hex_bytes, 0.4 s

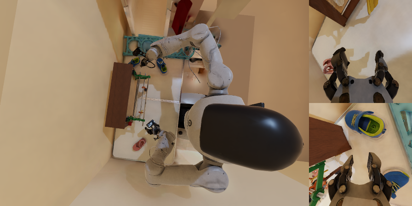R -111 1081 392, -49 86 -10, 49 37 79, 43. L -43 1115 -164, -60 74 30, 72 34 60, 83. Camera 1189, 0 100 4, 100 0 0

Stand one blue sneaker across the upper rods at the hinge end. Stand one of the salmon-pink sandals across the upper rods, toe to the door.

95F8CC80569B7C16E1A5969365A73887F7458354CA
